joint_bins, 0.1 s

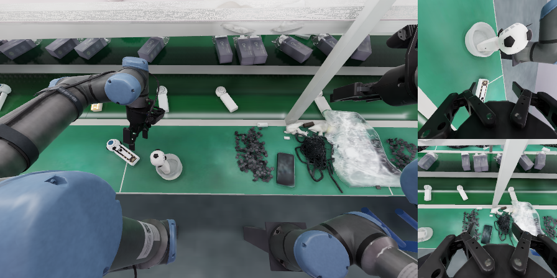R joints -71 -53 -113 -76 81 15, 374 -364 413, 49 0 -87, 1 -100 1, 88. L joints -82 -96 -110 -94 105 108, 360 293 148, -52 18 -84, -82 19 55, 87. Camera 79 -4 765, 44 2 -90, 1 -100 -1

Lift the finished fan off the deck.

128 128 128 128 128 128 255 139 128 125 135 122 147 255
